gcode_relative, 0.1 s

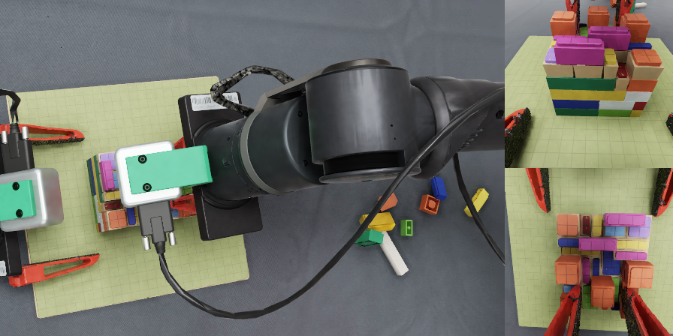R 367 -20 67, -2 21 -98, 99 14 1, 30. L 356 57 9, 10 -93 -34, -99 -11 0, 98. Camera 303 190 704, 10 -39 -91, -5 -92 39

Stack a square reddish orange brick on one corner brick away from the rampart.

T1 G91 G1 X0.1 Y-0.4 Z1.4 A0.0 B0.0 C0.0 S30.6
